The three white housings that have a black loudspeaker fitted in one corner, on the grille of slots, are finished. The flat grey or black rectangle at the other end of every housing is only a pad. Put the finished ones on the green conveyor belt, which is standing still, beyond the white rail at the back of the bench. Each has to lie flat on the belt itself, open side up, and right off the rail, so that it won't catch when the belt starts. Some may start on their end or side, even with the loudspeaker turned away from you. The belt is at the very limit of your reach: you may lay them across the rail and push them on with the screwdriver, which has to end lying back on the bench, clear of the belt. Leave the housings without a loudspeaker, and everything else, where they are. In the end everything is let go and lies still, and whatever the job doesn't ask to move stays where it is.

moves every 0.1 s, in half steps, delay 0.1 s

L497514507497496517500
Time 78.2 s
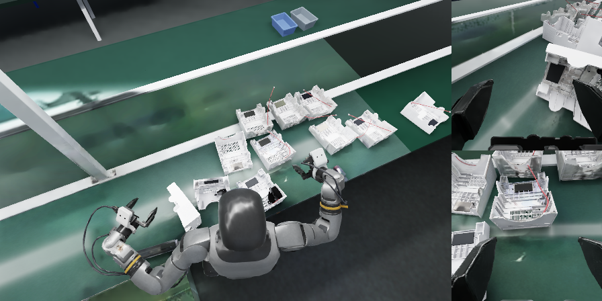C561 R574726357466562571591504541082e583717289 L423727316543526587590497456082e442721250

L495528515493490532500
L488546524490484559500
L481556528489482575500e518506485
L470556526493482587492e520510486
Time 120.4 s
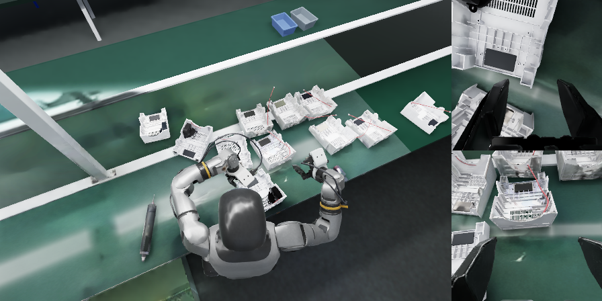C561 R574726357466562571591504541081e583717289 L514743340525595482424508436049e462699323

L505498495497528517500e540478509
L499498504499510508500e517482503
L497498505
hold
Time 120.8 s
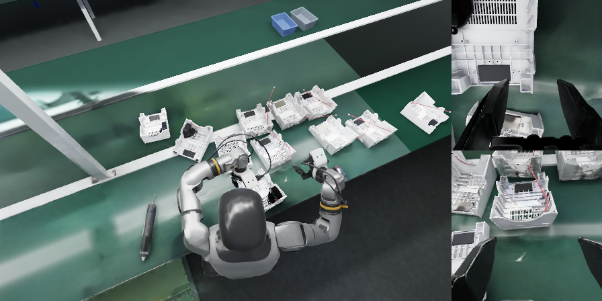C561 R574726357466562571591504541081e583717289 L515743338511597477413498451049e469696325

L503498506
L503496506
L503496504
L502496502
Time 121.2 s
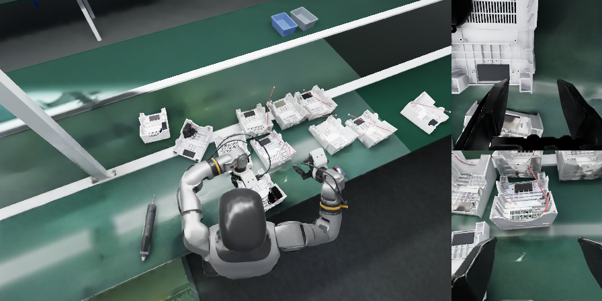C561 R574726357466562571591504541081e583717289 L515744338511597476413498450049e469697325

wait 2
L504514499501500496500
L506530497
L505546493
L503554491502502498500
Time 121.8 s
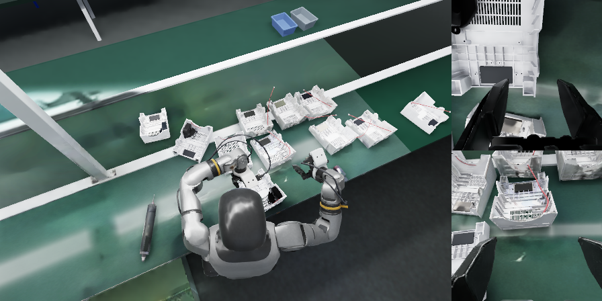C561 R574726357466562571591504541081e583717289 L516746338514596476414500449049e469698325

L502554489500502500490e504508499
L502548489500502500490e506502501
L502540487498502502489
L500536488498500502494
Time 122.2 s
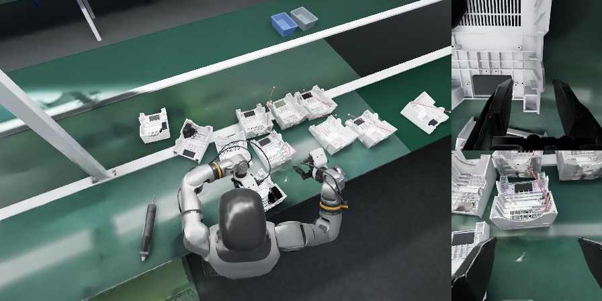C561 R574726357466562571591504541081e583717289 L517754337515596477413502450039e470700325

L499524492498500502463
L495514497500500502465
L496508499500500502480
L498508498
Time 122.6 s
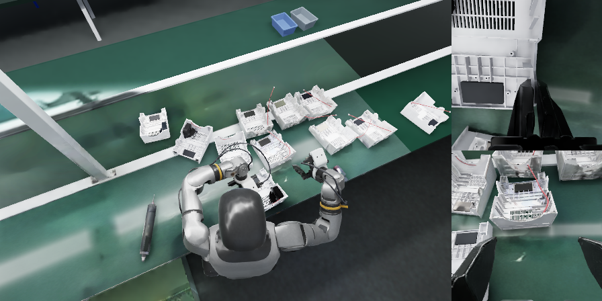C561 R574726357466562571591504541081e583717289 L517757336515596477413502450004e471701325

L496508499
L496508499e502490502
L497472496e498470502
L495438497
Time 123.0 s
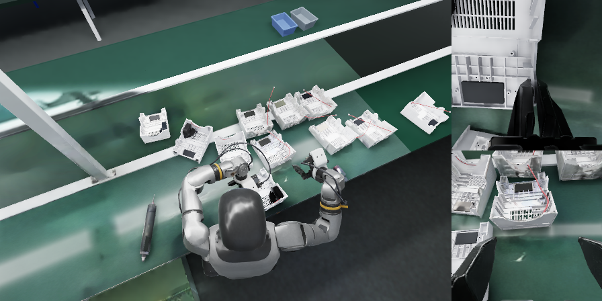C561 R574726357466562571591504541081e583717289 L518756336515596477413502451003e471700325

L495448495
L505472493
L505492495
L502494500
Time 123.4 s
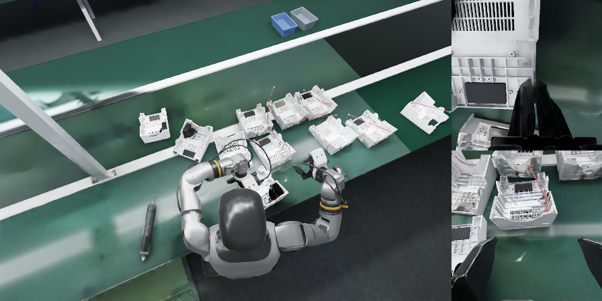C561 R574726357466562571591504541081e583717289 L516750336514596477414500450003e470695325

L502494500
L504494499
L502496502
hold
hold
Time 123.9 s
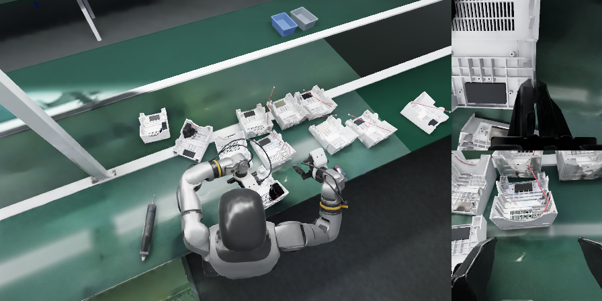C561 R574726357466562571591504541081e583717289 L517749336514596477414501450003e469695325

hold
hold
L487472498505496493498
L475444496509492484498
L443416502518474466498
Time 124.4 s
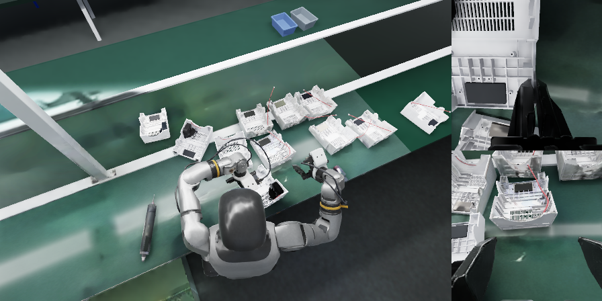C561 R574726357466562571591504541081e583717289 L514744337519596481416505447003e462692322

L422404508524460453498
L396414523524444453498
L393430525519438458498
L382454533512432465498
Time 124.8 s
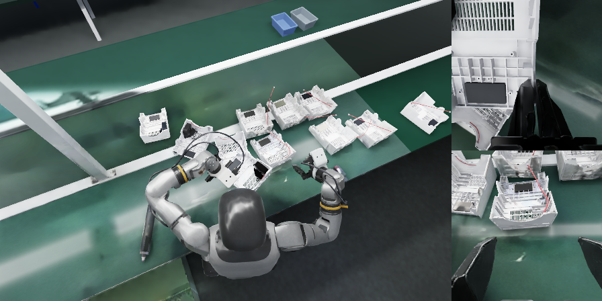C561 R574726357466562571591504541081e583717289 L497730341543590502439531427003e442687311

L375464539509428470498
L367480538506426475498
L359490542504422475498
L354502538500418476498
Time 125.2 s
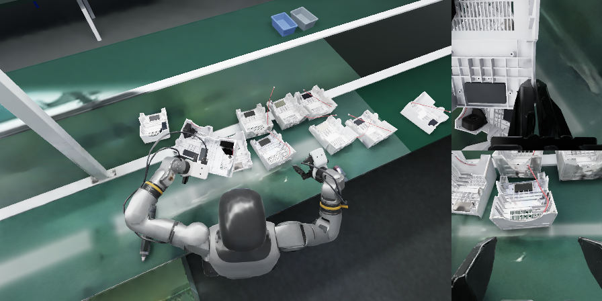C561 R574726357466562571591504541081e583717289 L472724348550582530484542411003e431685292

L352510535498416476498
L352522527494414479498
L354530524490412479498
L363540519484412480498
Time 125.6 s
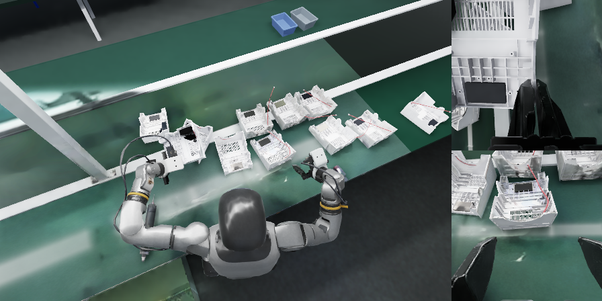C561 R574726357466562571591504541081e583717289 L447725354539576552535540415003e429685284

L370546513480410481498
L390556508475410484498
L405560501471412487498
L433566498462414491498e507532550
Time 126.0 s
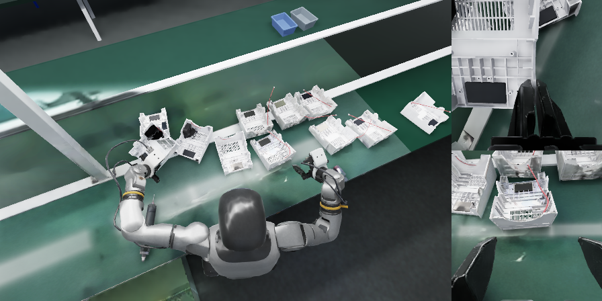C561 R574726357466562571591504541081e583717289 L427732358518579559577526442003e430687288

L453568496458416493498e516538566
L487560498455422500498
L502548500456428506498
L510558490460446505498
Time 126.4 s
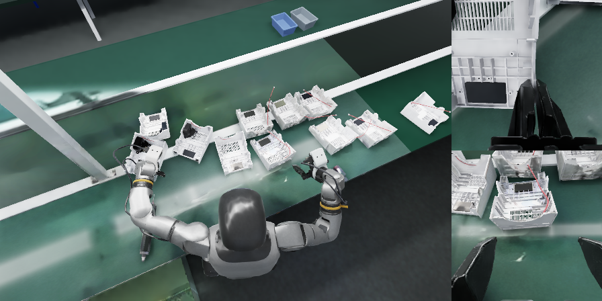C561 R574726357466562571591504541081e583717289 L424744361498591542597513478003e433693300

L503564483467460508498
L489550484481476507498
L485540486491488506498
L480522489497494507498
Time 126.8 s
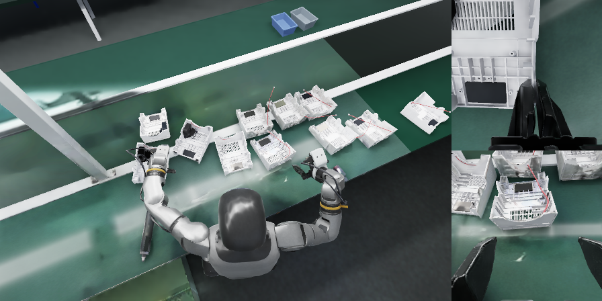C561 R574726357466562571591504541081e583717289 L428754360491596525599510495003e440697310

L485512495497498507498
L488508492497498507498
L488508490495500505498
L488508490495500505498
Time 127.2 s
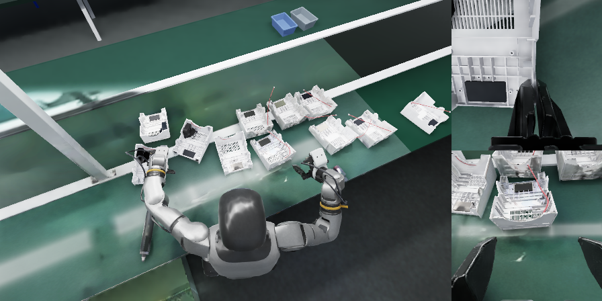C561 R574726357466562571591504541081e583717289 L427755360490596526599511497003e440698310

L488508490495500505498
L490506492495500507498
L490506492497500505498
L492506491
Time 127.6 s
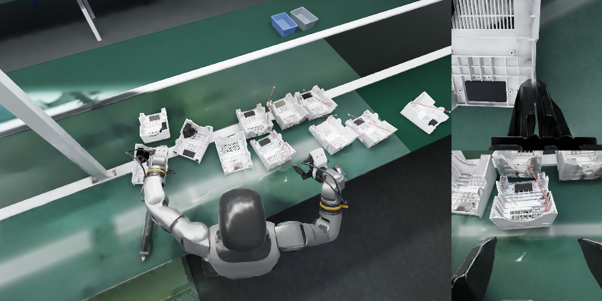C561 R574726357466562571591504541081e583717289 L427755360489596526599512497003e440698310

L495504493
L495504493
L495502495
L497502496
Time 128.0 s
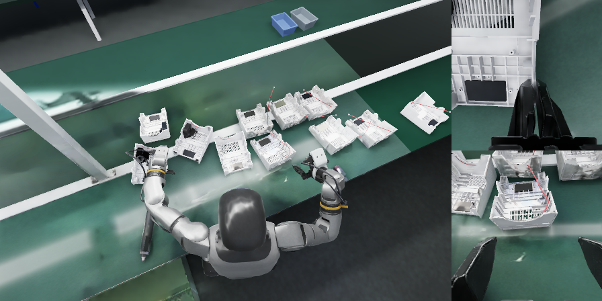C561 R574726357466562571591504541081e583717289 L426755360489596526599513496003e440698310

hold
hold
hold
hold
L500500500500498500536
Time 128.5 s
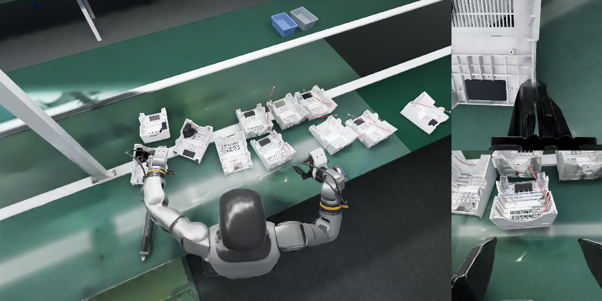C561 R574726357466562571591504541081e583717289 L426756360488596525599513496003e440698310

L500498500500500500536
L506496509504502497525
L508494511504502497507
L507474507
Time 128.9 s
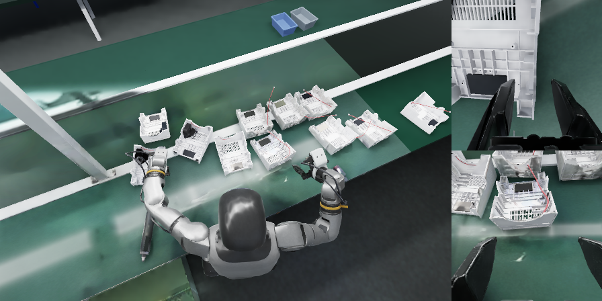C561 R574726357466562571591504541081e583717289 L425756358487596523599514497037e440698310

L506454499
L513426496511494482500
L524408496520490464500
L533424504533486445500
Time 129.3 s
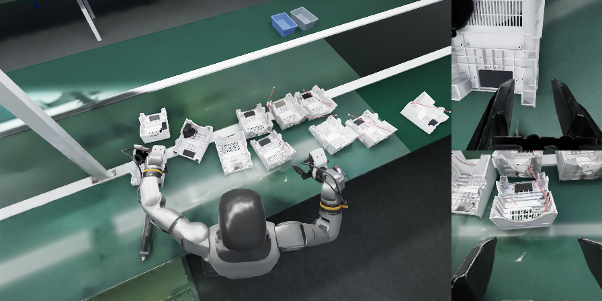C561 R574726357466562571591504541081e583717289 L425747358490596527599510501037e438695307

L541448511541486434500
L541456515550488428506
L540446519558490427506
L538438509565494429509
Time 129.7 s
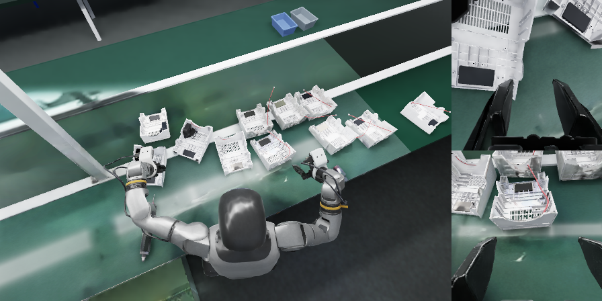C561 R574726357466562571591504541081e583717289 L428740357519586547596473511041e432693296

L535432502569498431507
L527432491565500446508
L520436486559500457505
L507430481558500473506
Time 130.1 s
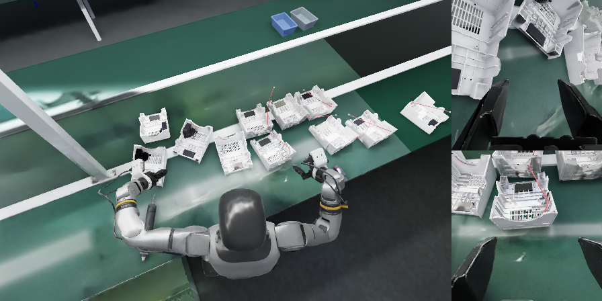C561 R574726357466562571591504541081e583717289 L431738350542559569579439504051e428693281

L497408484563500487505
L482410456564500505509
L475418429566500517507
L460436404556502541507e535538376
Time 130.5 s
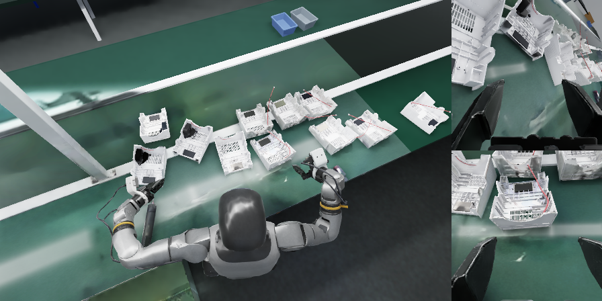C561 R574726357466562571591504541081e583717289 L429733339544535583573433490060e429696266

L457456388543502559500e547528386
L457496372519500570500
L458518369505498572500
L463538373492496567500
